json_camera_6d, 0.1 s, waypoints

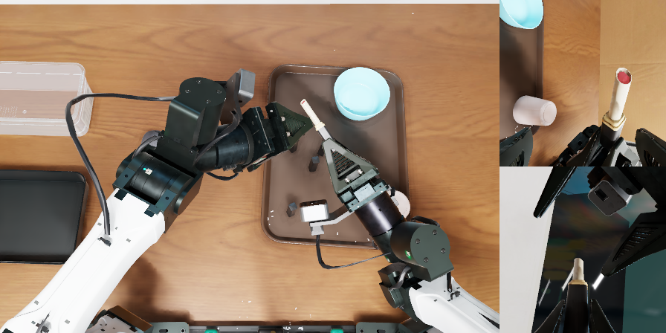R 121 -31 672, -57 -82 -3, -12 12 -99, 14. L 63 -50 671, 84 -20 51, 45 -28 -85, 65. Camera 908, 0 -34 -94
{"right": {"position": [0.121, -0.031, 0.672], "rotation": [-0.812, 0.560, 0.166, -0.121, 0.116, -0.986], "gripper": 0.014}, "left": {"position": [0.063, -0.050, 0.671], "rotation": [-0.310, -0.940, 0.143, 0.454, -0.279, -0.846], "gripper": 0.065}}

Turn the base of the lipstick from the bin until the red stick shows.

{"right": {"position": [0.121, -0.031, 0.672], "rotation": [-0.811, 0.562, 0.166, -0.122, 0.116, -0.986], "gripper": 0.000}, "left": {"position": [0.073, -0.066, 0.661], "rotation": [-0.335, -0.933, 0.135, 0.430, -0.279, -0.859], "gripper": 0.066}}
